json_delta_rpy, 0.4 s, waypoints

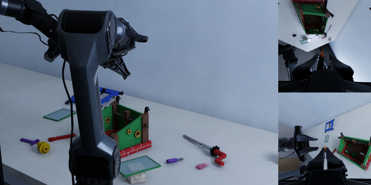R 300 -32 278, 46 76 -46, 32 -63 -71, 6. L 309 42 282, 30 -77 -56, 89 2 45, 35. Camera -577 -894 577, 73 61 -31, 64 -77 0

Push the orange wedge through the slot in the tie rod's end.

{"right": {"position": {"x": 23.7, "y": -28.8, "z": -39.5}, "rotation": {"roll": -28.1, "pitch": -14.1, "yaw": 20.7}, "grip": 0.00}, "left": {"position": {"x": 39.0, "y": 10.1, "z": -61.7}, "rotation": {"roll": 34.4, "pitch": -27.3, "yaw": -19.0}, "grip": 1.00}}
